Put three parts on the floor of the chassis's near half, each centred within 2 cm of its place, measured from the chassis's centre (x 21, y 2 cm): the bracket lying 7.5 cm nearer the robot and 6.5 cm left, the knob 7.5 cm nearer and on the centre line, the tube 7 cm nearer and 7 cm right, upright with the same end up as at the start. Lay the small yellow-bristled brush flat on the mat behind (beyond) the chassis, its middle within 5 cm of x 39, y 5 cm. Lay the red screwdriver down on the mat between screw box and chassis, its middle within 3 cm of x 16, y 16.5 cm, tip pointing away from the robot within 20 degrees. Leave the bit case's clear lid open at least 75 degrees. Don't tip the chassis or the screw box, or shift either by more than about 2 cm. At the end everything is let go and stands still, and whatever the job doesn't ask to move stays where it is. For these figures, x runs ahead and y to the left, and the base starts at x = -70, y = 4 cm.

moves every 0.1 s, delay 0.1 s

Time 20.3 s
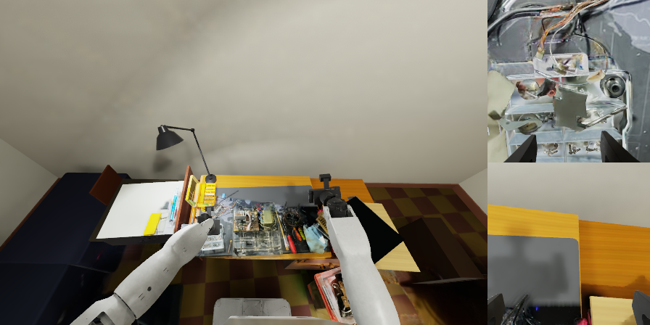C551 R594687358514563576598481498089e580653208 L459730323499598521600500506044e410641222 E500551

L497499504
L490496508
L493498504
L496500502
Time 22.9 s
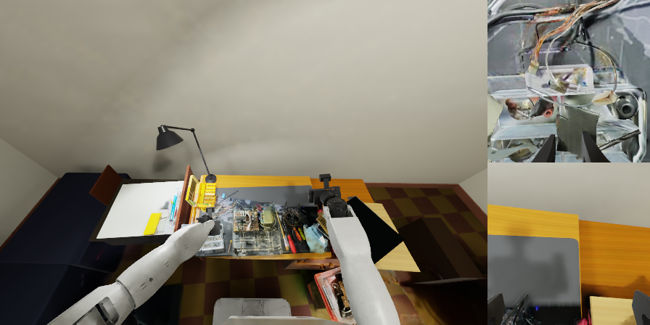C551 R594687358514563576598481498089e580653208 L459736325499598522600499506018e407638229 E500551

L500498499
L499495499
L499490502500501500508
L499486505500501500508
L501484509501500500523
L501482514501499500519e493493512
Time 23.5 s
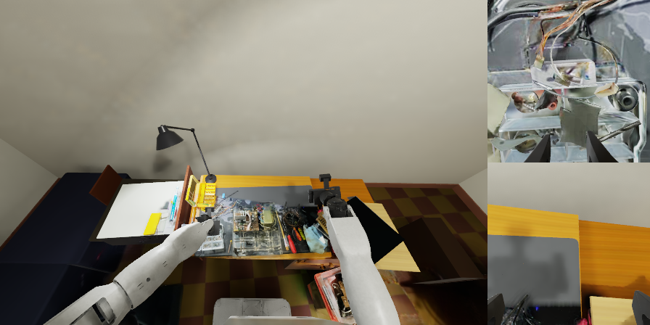C551 R594687358514563576598481498089e580653208 L458734324499598521600500505029e405637230 E500551

L502490512501500500515e494494513
L499496513502500500506
L498499510
L500501504
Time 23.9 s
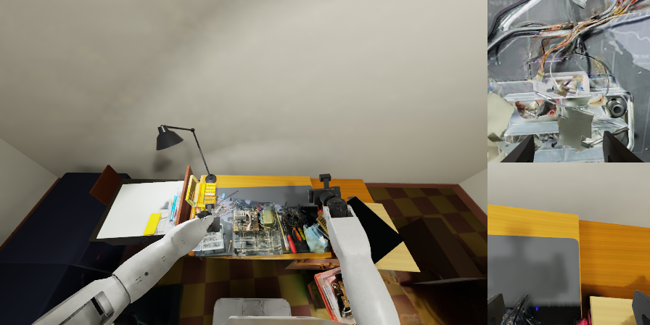C551 R594687358514563576598481498089e580653208 L458731327499598521600500505047e404635232 E500551

L501499503
L501498503
L500498502
L501498503
L501499502
hold
L502504501
L504508502
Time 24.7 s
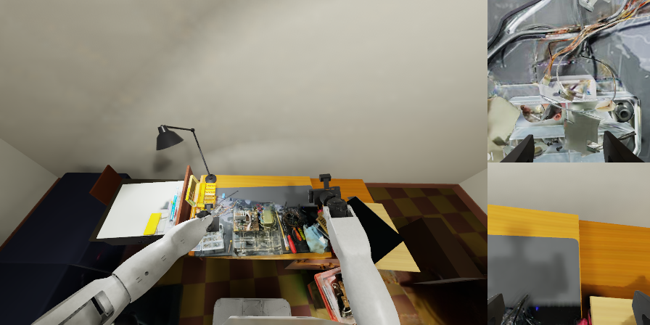C551 R594687358514563576598481498089e580653208 L457732328499598522600500506047e404635233 E500551

L504509502
L505507501
L503507501
L500507501e499497508
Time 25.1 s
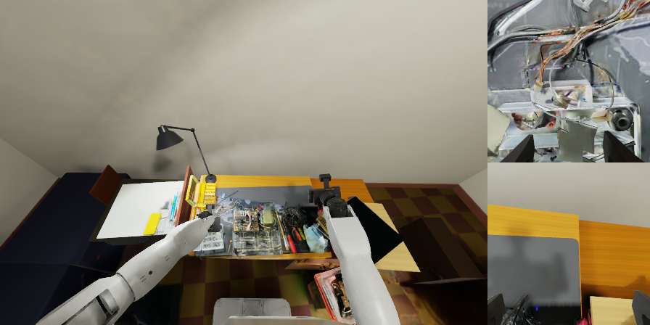C551 R594687358514563576598481498089e580653208 L458735328499598522600500506047e406636234 E500551

L500508501e499497509
L500506502
L497503503500499500472
L499501501499500500472
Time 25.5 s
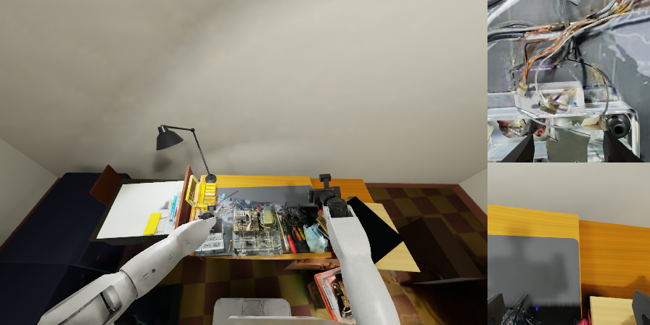C551 R594687358514563576598481498089e580653208 L460738328499598522600500505042e406636236 E500551

L500500501500500500483
L500500501500500500491
L500500500500500500491
L500500500500500500491
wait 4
L500496500
L500491500
L502488498
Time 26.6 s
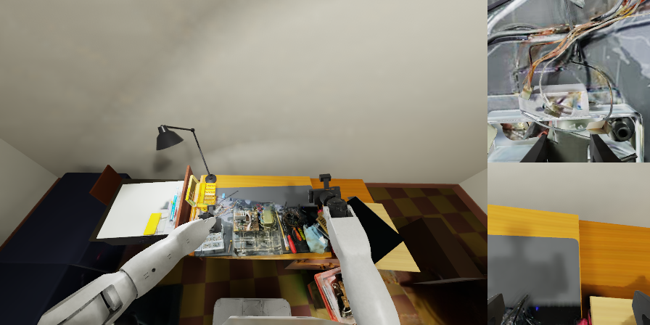C551 R594687358514563576598481498089e580653208 L460737328499598522600500505029e406636236 E500551

L504487497
L512486490
L522486481500499500490
L531492474
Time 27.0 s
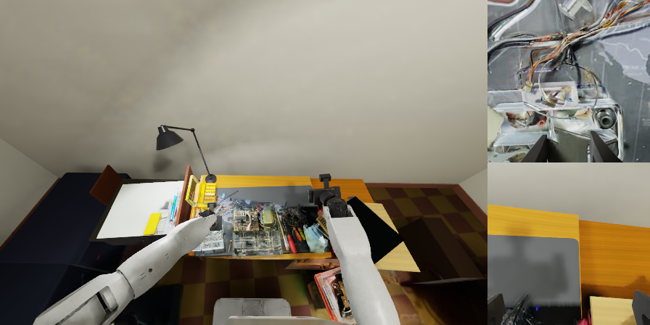C551 R594687358514563576598481498089e580653208 L461731329498597523600501506029e405635235 E500551

L533500471e506507488
L534503472500499499490
L536502476
L536502478
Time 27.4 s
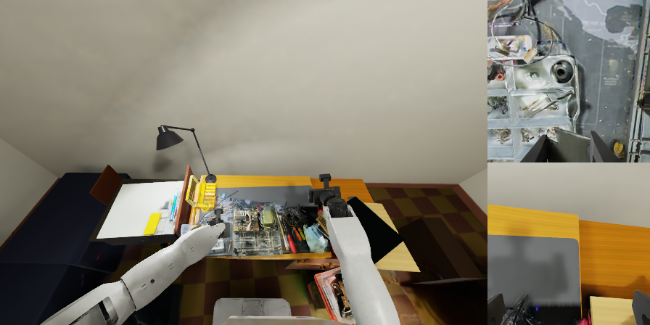C551 R594687358514563576598481498089e580653208 L472730319497597523600501508029e407638231 E500551

L535501481500499499490
L538503487
L540505492501499499490
L539504497e536517492
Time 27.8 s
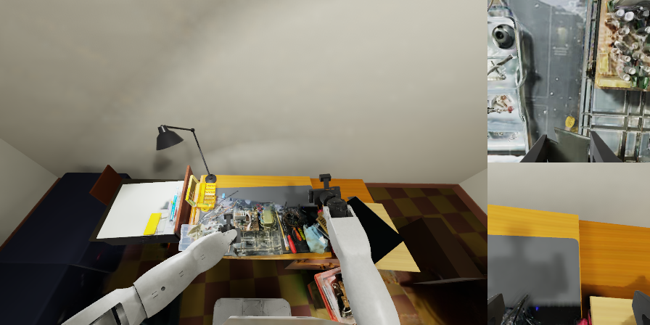C551 R594687358514563576598481498089e580653208 L485730314498597524600500509029e414642228 E500551

L525503498e533516483
L520507496
L519513492
L515513495
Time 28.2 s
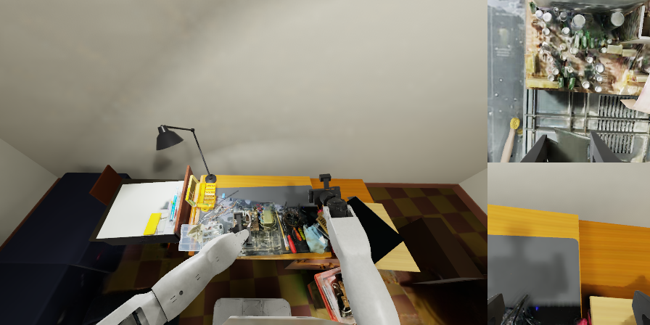C551 R594687358514563576598481498089e580653208 L496731315499597525600498510029e425647225 E500551

L511509500
L509505501500499501490e516506494
L504505502e514505493
L505506499
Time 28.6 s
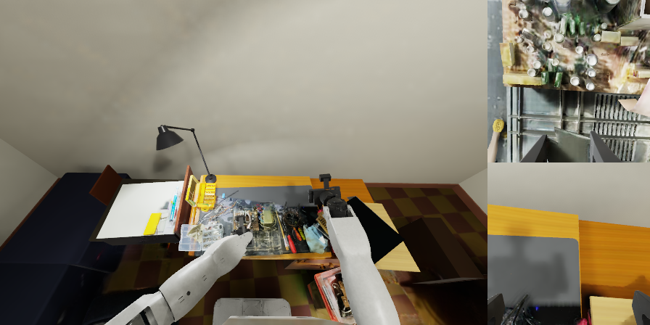C551 R594687358514563576598481498089e580653208 L498735315497597525599500511029e429648225 E500551

L505510493
L500512493
L500510496
L500507497e509503491
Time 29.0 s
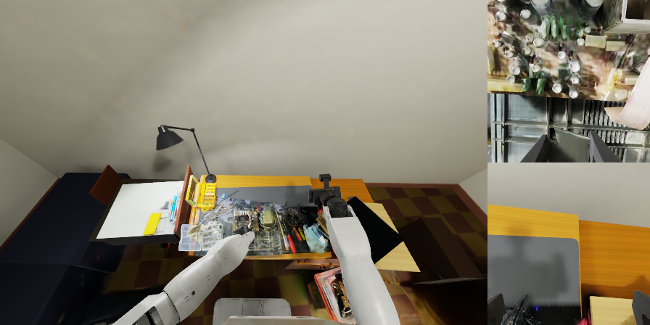C551 R594687358514563576598481498089e580653208 L500737315498597525599500510029e433649225 E500551

L500504497500500500514e508503490
L503503495500500499512
L504503494499501499509
L502502495
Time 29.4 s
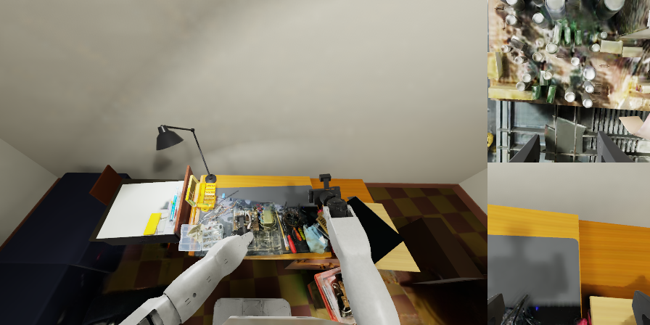C551 R594687358514563576598481498089e580653208 L498738315497597526599500511039e434650223 E500551

L500501497
L500501498
L501501498
hold
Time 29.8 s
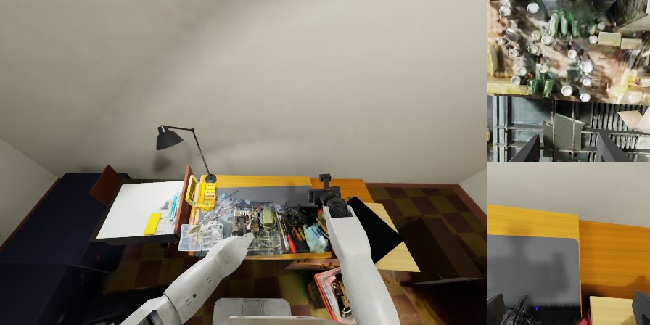C551 R594687358514563576598481498089e580653208 L499738315498597525599500510039e434650223 E500551

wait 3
L500490500
L500480500
L500466501
L498457503e553512445
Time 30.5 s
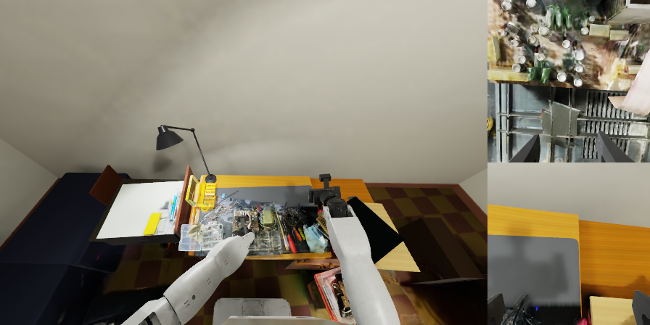C551 R594687358514563576598481498089e580653208 L499734314498597524600500509039e435650220 E500551

L484468503e540509455
L485479498499500498500e519504472
L479490502
L467497513501501500505
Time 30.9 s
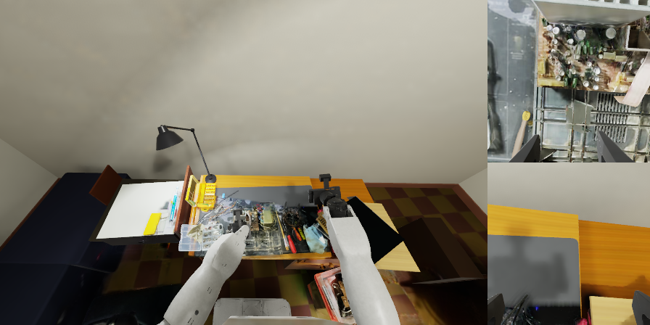C551 R594687358514563576598481498089e580653208 L494723316499597525599498510039e444652209 E500551

L456497521501500502505
L458497522
L476497515
L477501513
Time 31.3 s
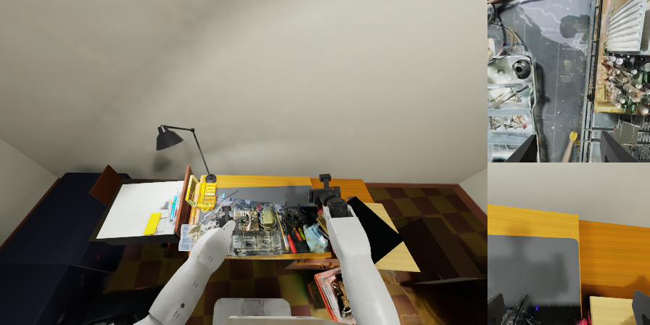C551 R594687358514563576598481498089e580653208 L479723322497597525600501510043e436651212 E500551

L475504514e473492515
L468504517501500500500e467490518
L467500517
L471505515502499503500
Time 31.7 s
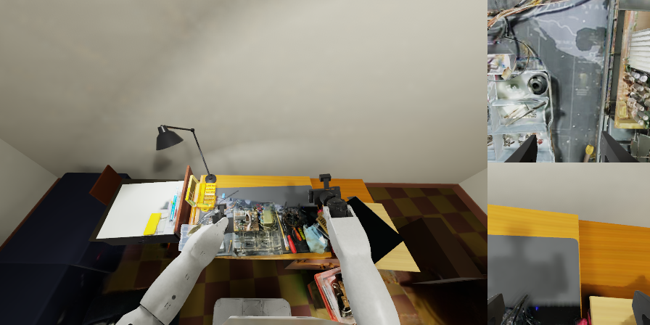C551 R594687358514563576598481498089e580653208 L473725325500597525600498509043e429649216 E500551

L485512509
L493514506e485493514
L491511506e483492514
L488505510
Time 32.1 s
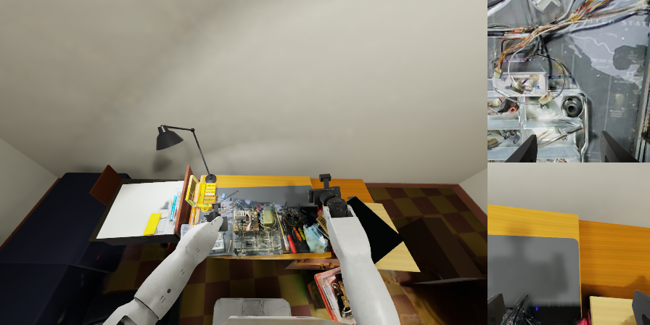C551 R594687358514563576598481498089e580653208 L469730327499597525600499508043e424647220 E500551

L484503511
L493504507
L498506503e492496508
L501507502e491495509
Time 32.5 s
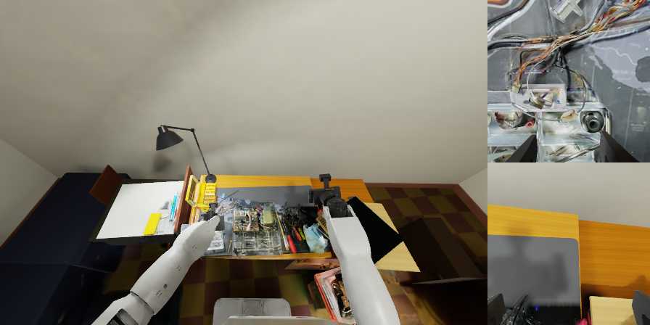C551 R594687358514563576598481498089e580653208 L463732330497597526600500509043e421645223 E500551

L500505504
L495503507
L494501506
L497499504
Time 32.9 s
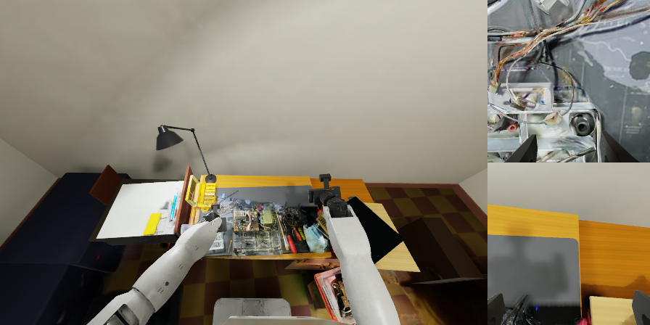C551 R594687358514563576598481498089e580653208 L465735329498597525600500509043e420645225 E500551

L499498504
L499498504
L499498504
L498498504
L499498503
L499499502
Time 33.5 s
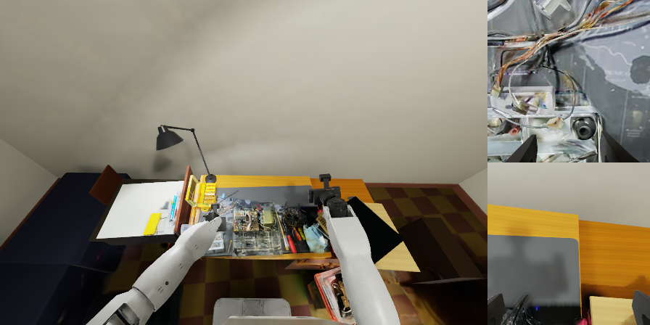C551 R594687358514563576598481498089e580653208 L465735330498597526600500509043e420645225 E500551

hold
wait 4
L500501499500500500493
L500502499500500500493
L500504499500500500495
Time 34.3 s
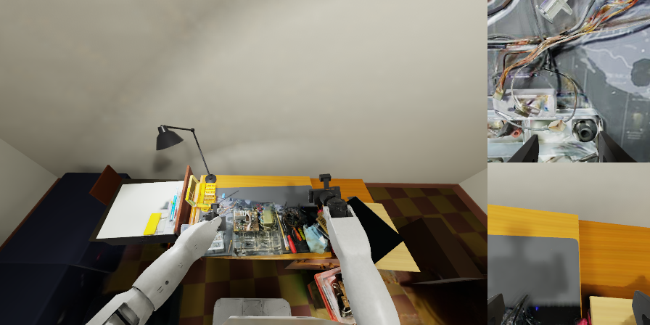C551 R594687358514563576598481498089e580653208 L465735330498596526600500509039e420645226 E500551

L500505499e494497504
L501505499e493496506
L500503501
L497503503
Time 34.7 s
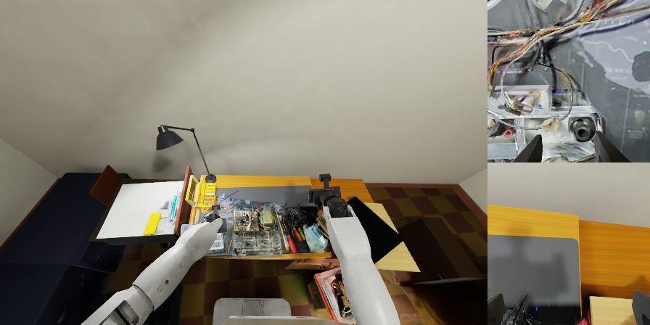C551 R594687358514563576598481498089e580653208 L465737329498597526600500509036e418644227 E500551

L500504501
L501505500
L501505500
L501505500e497498505
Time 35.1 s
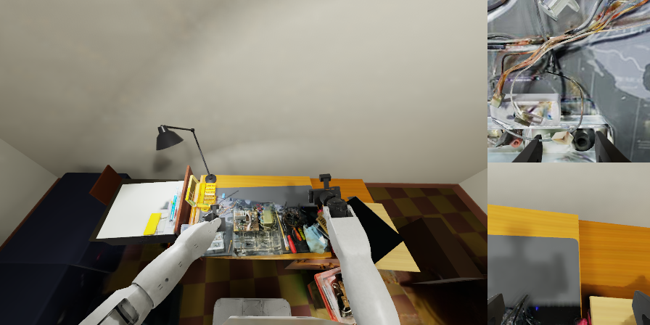C551 R594687358514563576598481498089e580653208 L464738330497596526600500509036e418644228 E500551

L502505501e496497506
L502502501
hold
hold
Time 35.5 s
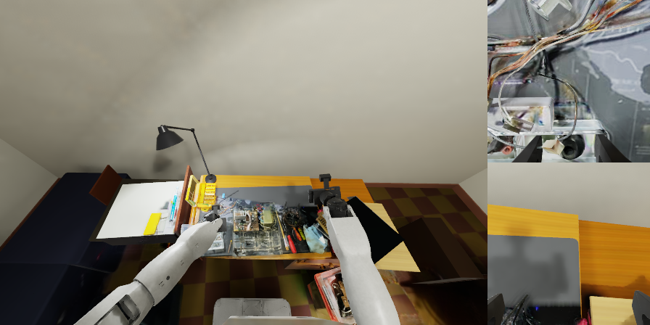C551 R594687358514563576598481498089e580653208 L465739331498596527600500509036e418643230 E500551

hold
hold
L501501499500500499473
L501500500500500499473
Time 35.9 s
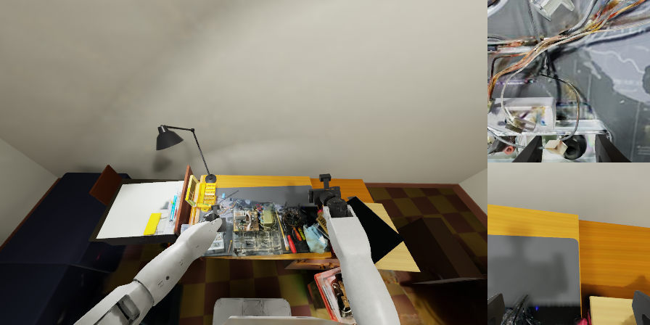C551 R594687358514563576598481498089e580653208 L465739331498596527600500509030e418643230 E500551

L500501500500500500486
L499501499500500500490
L500500500500500500490
L499500500500500500490
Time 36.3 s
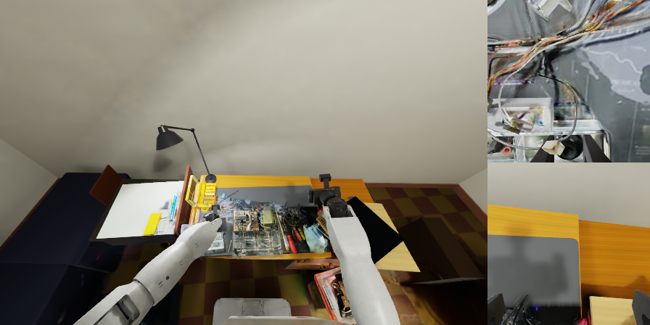C551 R594687358514563576598481498089e580653208 L465739331498596527600499509019e418643230 E500551

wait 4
L500496499
L500492499
L501489500
L504487500
L510482497500502500490
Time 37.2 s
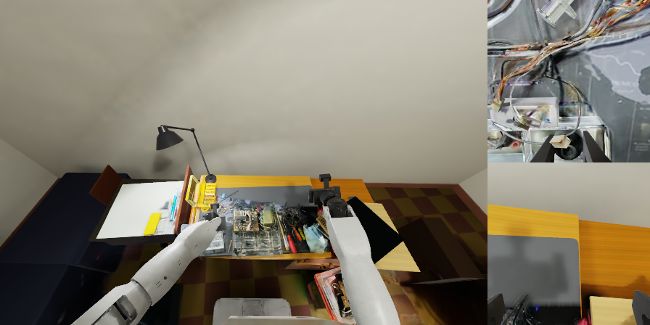C551 R594687358514563576598481498089e580653208 L464737331498596527600500509019e417643229 E500551

L516477494
L528468490500504499490
L536462487500505499490e496499496
L542472485500505498490e501501498
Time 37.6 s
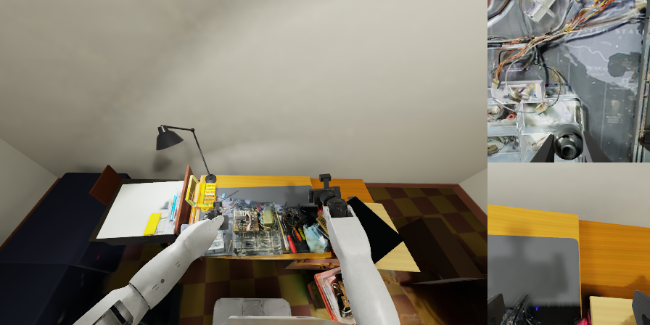C551 R594687358514563576598481498089e580653208 L470727329498596526600501506019e416643227 E500551

L540485487501505499490
L536492489501504500490
L525494493
L531495492500502498490
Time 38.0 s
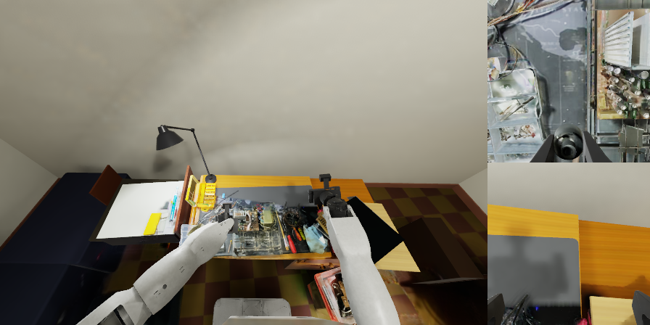C551 R594687358514563576598481498089e580653208 L482721324499596527600501501019e417643227 E500551

L533498490500502499490e512504504
L540499486500503499490e532514487
L529499491500503499490
L533497491500502498490
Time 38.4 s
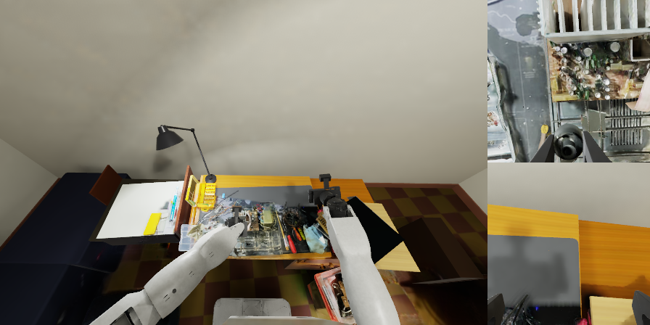C551 R594687358514563576598481498089e580653208 L492721320499596527600501498019e423646225 E500551

L541501482499504498490
L540501482499503499490
L533501485e534509482
L533507486499502498490
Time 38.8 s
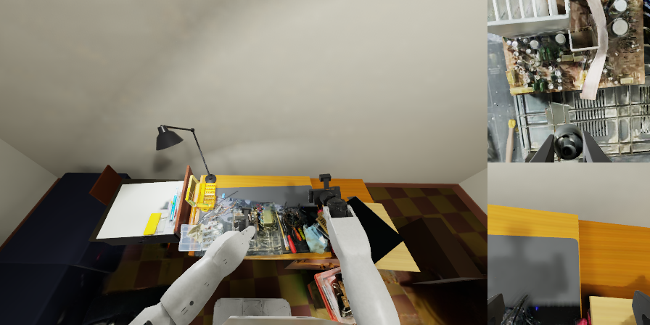C551 R594687358514563576598481498089e580653208 L504720317501596527600501494019e436651218 E500551

L531514487500503499490
L525517492500503501490
L518518497
L511518502501502499490
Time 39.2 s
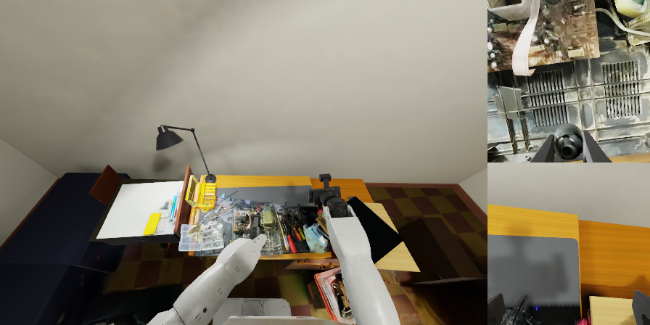C551 R594687358514563576598481498089e580653208 L513727311502597525600501490020e443652216 E500551

L506517502
L502514503
L501511503
L502508503
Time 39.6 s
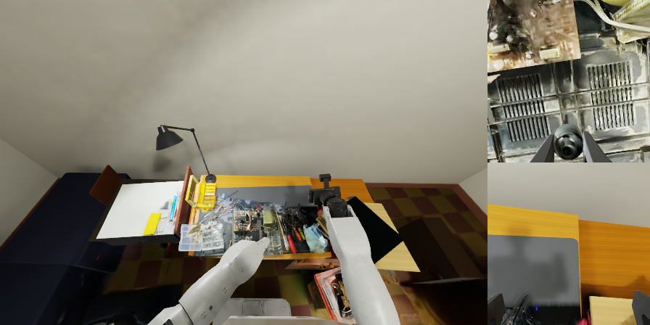C551 R594687358514563576598481498089e580653208 L516733310503597526599499489020e445652218 E500551

L503506502
L502506501
L502506502
L502506502
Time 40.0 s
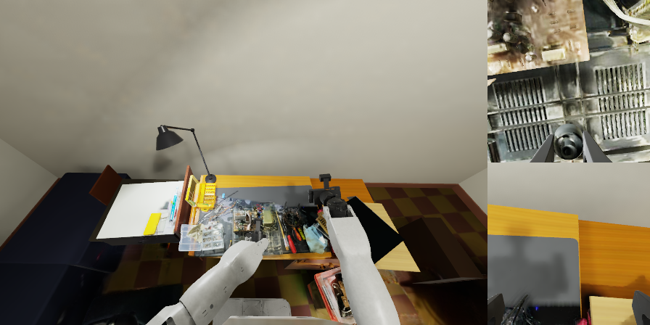C551 R594687358514563576598481498089e580653208 L516737310503597526599500489020e445652219 E500551

L502505502
L503502502500501500514
L502501501500501500513
L502501500500501500511
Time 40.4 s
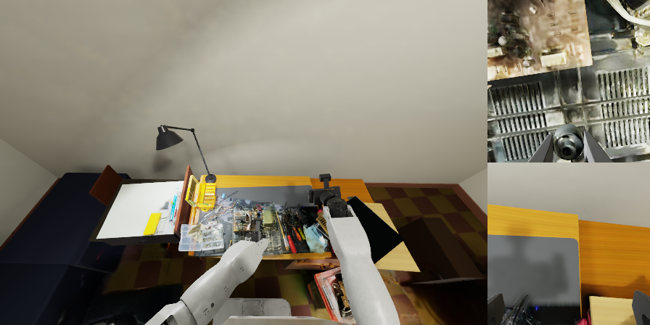C551 R594687358514563576598481498089e580653208 L515738311503596526599500489026e445652220 E500551

L503499501
L503499501
L502499502
L501499501
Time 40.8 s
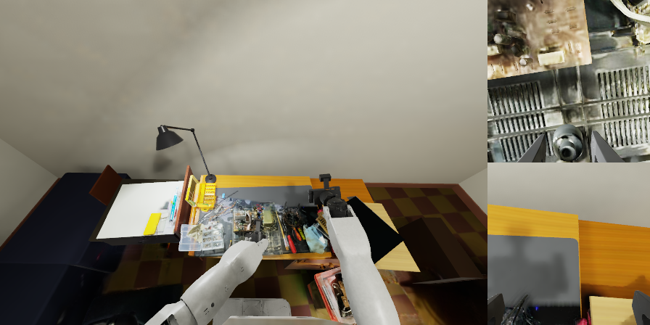C551 R594687358514563576598481498089e580653208 L516739311503596526599500488031e445652220 E500551

hold
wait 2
L500490500
L499481500
L491471496502504499500
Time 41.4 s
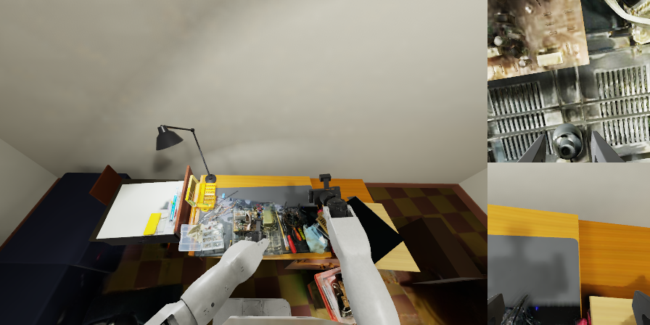C551 R594687358514563576598481498089e580653208 L516737311503596526599501487031e444652220 E500551

L481469492503508498500
L465479487502510500500
L455491485502510501500
L459494487502510501500
